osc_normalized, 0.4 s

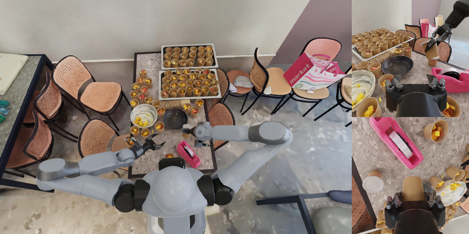R 418 -110 180, 42 27 -87, -1 96 29, 65. L 376 66 185, 55 -67 -50, -77 -63 0, 77. Camera -85 -9 1356, 47 -3 -88, -7 -100 -1

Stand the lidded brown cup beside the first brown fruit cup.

[-0.126, -0.281, -0.127, -0.055, -0.346, 0.301, -0.30, 0.000, 0.000, 0.000, 0.000, 0.000, 0.000, -0.74]
